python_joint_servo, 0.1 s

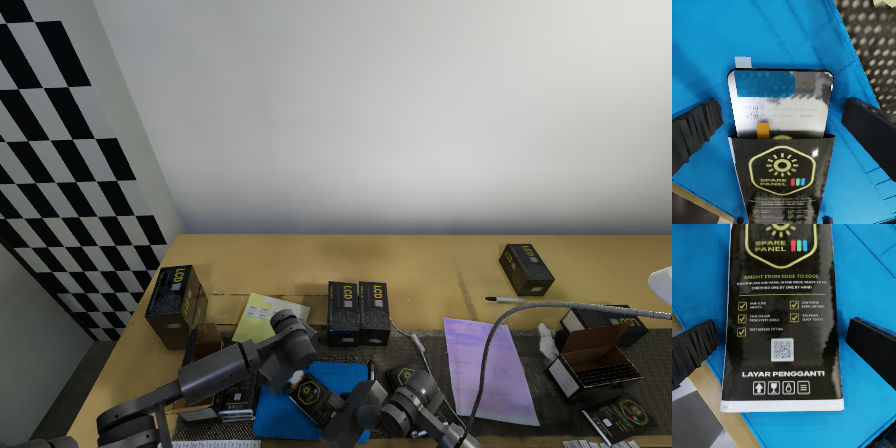R joints 105 -93 -117 -70 2 60 -7, 365 -1 21, 32 39 -86, 77 -63 0, 96. L joints 57 100 -43 -50 -13 88 -111, 455 110 21, 0 0 -100, 77 -63 0, 87. Torso joints 204. Base. Camera 59 0 953, 75 -1 -66, 0 -100 1
right.servo_j([1.830, -1.631, -2.048, -1.225, 0.038, 1.040, -0.125])
right.gripper.move(0.096)
left.servo_j([0.990, 1.753, -0.756, -0.880, -0.235, 1.529, -1.933])
left.gripper.move(0.087)
torso.move(0.204)
base.move(0.000, 0.000, 0.000)

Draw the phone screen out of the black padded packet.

right.servo_j([1.834, -1.627, -2.051, -1.220, 0.059, 1.032, -0.142])
right.gripper.move(0.069)
left.servo_j([0.991, 1.752, -0.756, -0.879, -0.235, 1.526, -1.933])
left.gripper.move(0.085)
